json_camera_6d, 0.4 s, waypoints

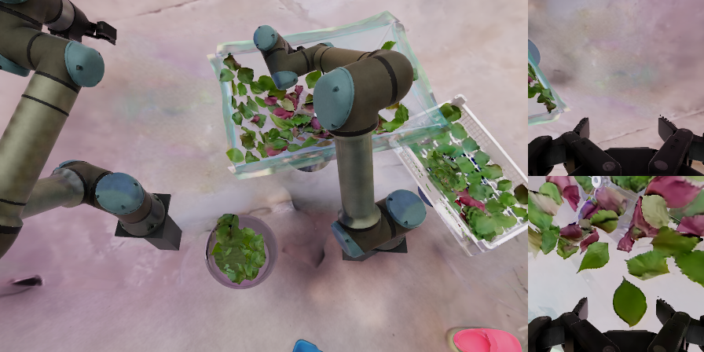R 109 -456 1287, 34 -10 94, -92 15 35, 88. L -459 -375 893, 0 -8 100, -100 -5 -1, 88. Camera 1466, 1 -41 -91
{"right": {"position": [0.109, -0.456, 1.287], "rotation": [0.178, 0.983, 0.036, -0.924, 0.155, 0.350], "gripper": 0.088}, "left": {"position": [-0.459, -0.375, 0.893], "rotation": [-0.048, 0.996, 0.078, -0.999, -0.048, -0.007], "gripper": 0.088}}

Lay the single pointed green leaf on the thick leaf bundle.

{"right": {"position": [0.094, -0.450, 1.295], "rotation": [0.185, 0.982, 0.047, -0.919, 0.156, 0.361], "gripper": 0.088}, "left": {"position": [-0.459, -0.375, 0.893], "rotation": [-0.048, 0.996, 0.078, -0.999, -0.048, -0.007], "gripper": 0.088}}
